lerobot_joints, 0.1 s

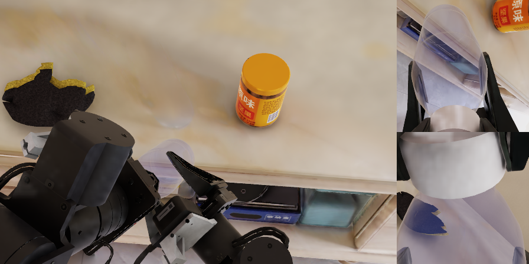R joints 32 79 22 65 -9 -33, 314 11 133, 74 66 14, 49 -67 56, 59. L joints -36 73 83 -59 -2 -68, 273 30 188, 56 -36 -75, 35 -71 61, 28. Camera 13 -14 751, 51 -4 -86, -1 -100 4
{"right_j1.pos": 32.3, "right_j2.pos": 78.6, "right_j3.pos": 21.6, "right_j4.pos": 65.2, "right_j5.pos": -9.3, "right_j6.pos": -32.9, "right_grip.pos": 60, "left_j1.pos": -35.8, "left_j2.pos": 72.9, "left_j3.pos": 83.2, "left_j4.pos": -58.7, "left_j5.pos": -2.2, "left_j6.pos": -68.4, "left_grip.pos": 28}

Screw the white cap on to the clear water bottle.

{"right_j1.pos": 32.4, "right_j2.pos": 78.3, "right_j3.pos": 21.2, "right_j4.pos": 64.8, "right_j5.pos": -10.5, "right_j6.pos": -33.3, "right_grip.pos": 20, "left_j1.pos": -36.2, "left_j2.pos": 73.2, "left_j3.pos": 82.9, "left_j4.pos": -59.7, "left_j5.pos": -4.7, "left_j6.pos": -62.1, "left_grip.pos": 17}
